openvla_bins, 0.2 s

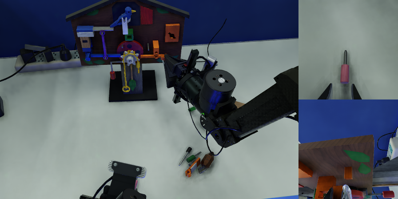R 46 -102 697, -53 -68 50, -19 67 72, 9. L -44 208 610, 18 -13 98, 97 18 -15, 20. Camera 618, 0 -68 -73

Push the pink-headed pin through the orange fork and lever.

128 128 128 128 128 128 0 129 127 134 128 128 128 55
